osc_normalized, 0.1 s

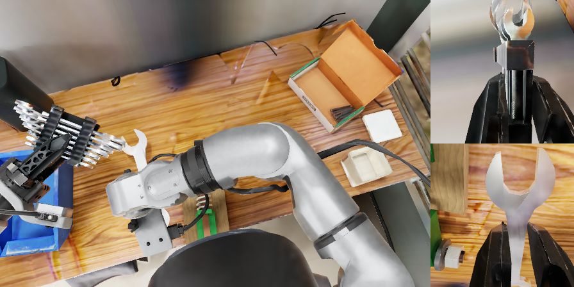R 220 100 55, 14 0 -99, -5 100 -1, 17. L 303 180 211, 54 -84 -3, 12 12 -99, 19. Camera 87 15 698, 30 -8 -95, -27 -96 0

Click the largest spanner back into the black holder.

[-0.005, -0.005, 0.035, 0.020, -0.005, 0.004, 1.00, 0.000, 0.000, 0.000, 0.000, 0.000, 0.000, 1.00]
